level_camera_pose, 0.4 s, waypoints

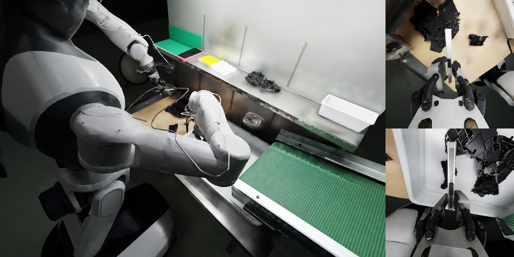R 46 682 577, 2 100 4, 90 0 -44, 14. L -186 598 924, 37 93 -5, 6 -8 -100, 11. Camera 803, 0 71 70, 100 0 0
R511670394502600504590500456014 L454650481537593495506492400011

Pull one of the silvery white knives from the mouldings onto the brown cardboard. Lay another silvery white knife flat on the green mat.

R504670413508599515589500454000 L449623487543590508548484414000
